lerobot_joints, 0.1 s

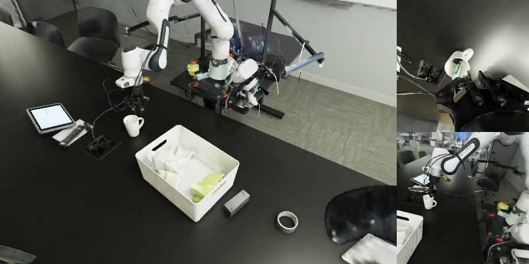R joints -45 38 37 -109 -24 147 -30, 656 -84 156, 16 12 -98, -55 84 2, 27. Camera 1337 848 1061, -57 -44 -69, -61 79 0
{"j1.pos": -44.5, "j2.pos": 38.4, "j3.pos": 36.7, "j4.pos": -109.4, "j5.pos": -23.7, "j6.pos": 147.2, "j7.pos": -30.1, "grip.pos": 31}

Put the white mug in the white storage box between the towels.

{"j1.pos": -43.6, "j2.pos": 38.7, "j3.pos": 35.7, "j4.pos": -108.5, "j5.pos": -25.3, "j6.pos": 146.6, "j7.pos": -28.9, "grip.pos": 31}
